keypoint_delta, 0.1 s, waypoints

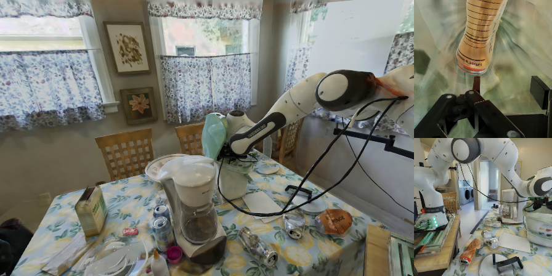R 57 516 898, -19 93 32, -98 -15 -13, 63. Camera 639, -2 36 93, 100 6 0

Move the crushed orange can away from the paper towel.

R546385489467507494466484478
